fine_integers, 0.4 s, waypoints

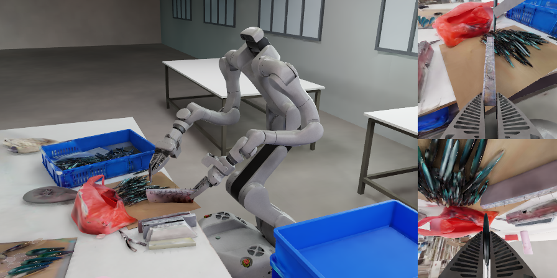R 570 71 148, 70 47 -54, -57 82 -1, 10. L 410 172 42, 65 -29 -70, -41 -91 0, 26. Base. Camera 1011 1639 895, -40 -85 -34, -91 42 0
56980,7108,14826,-6550,20586,3388,1019,41049,17238,4170,26966,-5820,11264,2564,0,0,0

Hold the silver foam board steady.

57032,6897,13974,-6537,20592,3342,0,41040,17232,4150,26966,-5828,11277,1929,-2,10,-2
